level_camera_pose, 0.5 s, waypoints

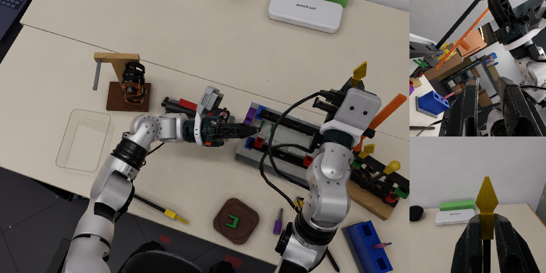R 258 591 320, 39 6 92, 92 1 -39, 13. L 93 689 275, 95 -28 -11, -30 -87 -39, 19. Camera 922, 0 93 36, 100 0 0
R564648330539506592592501461013 L523672319595472489470413461019

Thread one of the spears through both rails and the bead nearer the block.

R563652329539507592592499461000 L524673318595473488470413461019
